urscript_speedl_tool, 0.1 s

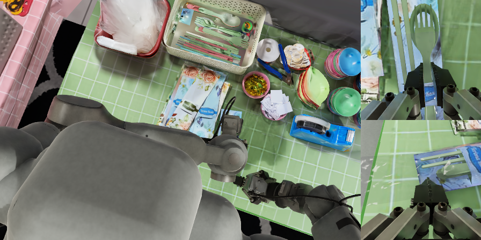R 140 1486 65, -70 67 26, 34 0 94, 0. L 143 1475 167, 12 98 18, 98 -9 -17, 9. Camera 1495, 0 99 15, 100 0 0

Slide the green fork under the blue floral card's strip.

speedl(in_tool([0.000, 0.000, 0.000, 0.00, 0.00, 0.00]), a=5) # right
rq_move(255) # right
speedl(in_tool([0.000, 0.000, 0.000, 0.00, -0.03, 0.00]), a=5) # left
rq_move(194) # left
